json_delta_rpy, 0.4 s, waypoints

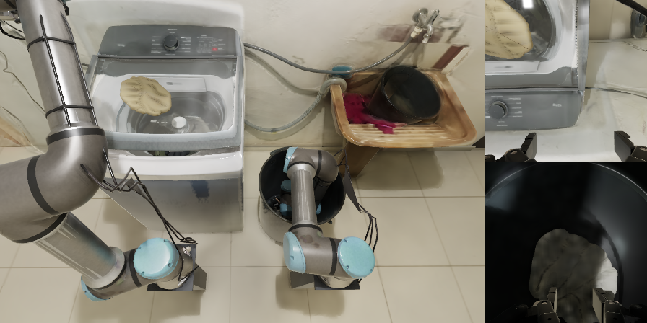R 430 -234 57, -12 -3 -99, -18 98 -1, 44. L 617 594 1254, 57 -2 -82, 2 100 0, 87. Camera -125 49 1681, 49 -1 -87, 0 -100 1

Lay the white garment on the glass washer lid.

{"right": {"position": {"x": 1.4, "y": -1.7, "z": -7.7}}, "left": {"position": {"x": -0.2, "y": -0.1, "z": -0.1}, "grip": 1.00}}
